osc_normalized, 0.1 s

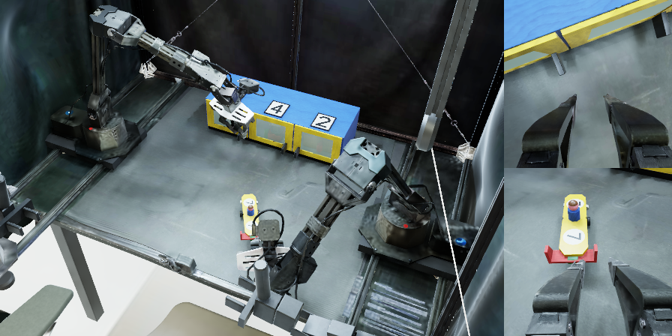R -195 -163 65, 83 44 -35, 48 -88 2, 23. L 137 64 92, 31 -16 -94, -33 -94 5, 28. Camera -963 -468 1076, 67 30 -68, 41 -91 0

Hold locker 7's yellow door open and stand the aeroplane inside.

[0.000, 0.000, 0.000, 0.000, 0.000, 0.000, 0.33, 0.037, 0.022, 0.005, -0.003, -0.043, 0.104, 0.18]
